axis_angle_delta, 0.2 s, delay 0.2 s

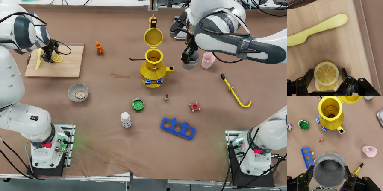R 300 -171 364, 0 -1 -100, 83 -56 1, 70. L 526 609 23, 1 0 -100, 96 -27 1, 68. Camera -285 17 1158, 44 2 -90, 3 -100 -1

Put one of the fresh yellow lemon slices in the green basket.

right position: 0.0 0.0 0.0; gripper: 3.0
left position: -0.3 0.0 -0.3; rotation: -0.12 0.98 0.14 0.4; gripper: 5.6
